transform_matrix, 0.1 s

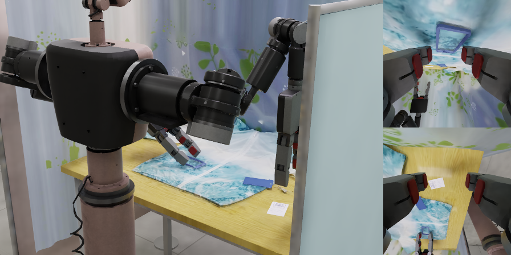R 344 -419 161, 1 0 -100, -100 -3 -1, 106. L 506 84 36, 12 -78 -61, 99 16 -1, 82. Camera -843 -989 752, 74 59 -33, 62 -78 0
right matrix: 0.035 -0.999 0.015 0.344 -0.999 -0.035 0.002 -0.419 -0.001 -0.015 -1.000 0.161; gripper: 0.106
left matrix: -0.107 0.986 0.124 0.506 0.600 0.164 -0.783 0.084 -0.793 -0.009 -0.610 0.036; gripper: 0.082

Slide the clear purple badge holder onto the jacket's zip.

right matrix: 0.034 -0.999 0.015 0.342 -0.999 -0.034 0.001 -0.417 -0.001 -0.015 -1.000 0.160
left matrix: -0.113 0.985 0.129 0.505 0.588 0.171 -0.790 0.082 -0.801 -0.013 -0.599 0.033; gripper: 0.084
